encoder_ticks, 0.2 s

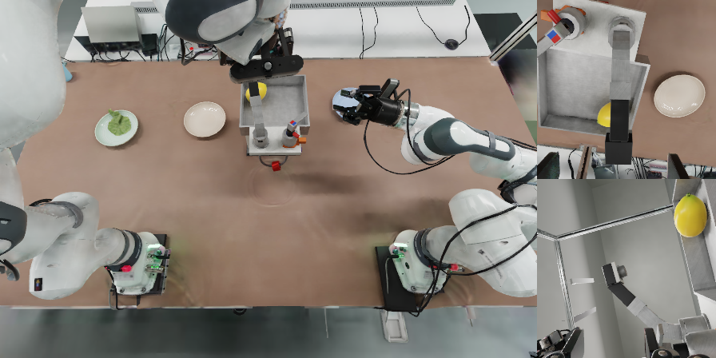R joints -78 99 83 -160 -21 183 21, 408 -195 372, 17 98 13, -16 16 -97, 50. L joints -87 6 25 -78 20 90 109, 375 55 543, 38 10 -92, -21 98 2, 84. Camera -54 20 937, 35 1 -94, -1 -100 -1
1158,3179,2987,225,1809,4129,2291,50,1061,2114,2334,1156,2278,3072,3284,84

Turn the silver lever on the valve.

done
